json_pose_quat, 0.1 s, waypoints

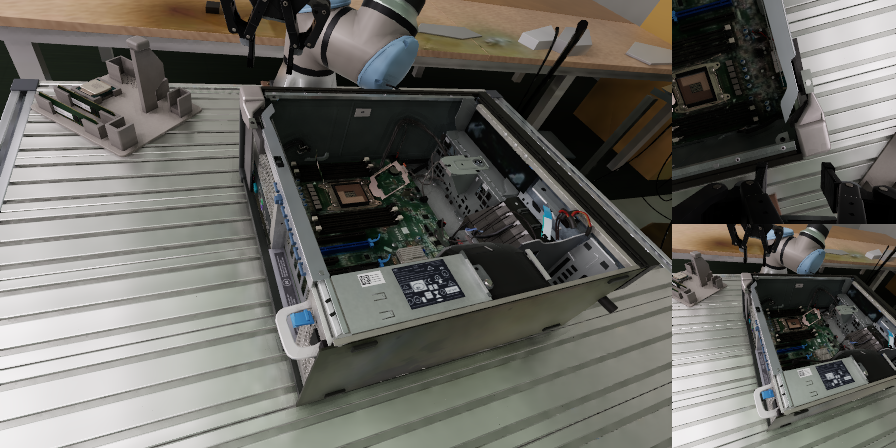R 231 -146 217, -13 3 -99, -29 -96 1, 50. Camera 747 -278 470, -58 36 -73, 32 93 20
{"arm": {"position": [0.231, -0.146, 0.217], "rotation": [0.004, -0.987, 0.146, 0.067], "gripper": 0.050}}

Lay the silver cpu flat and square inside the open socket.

{"arm": {"position": [0.162, -0.234, 0.217], "rotation": [0.002, -0.978, 0.201, 0.053]}}
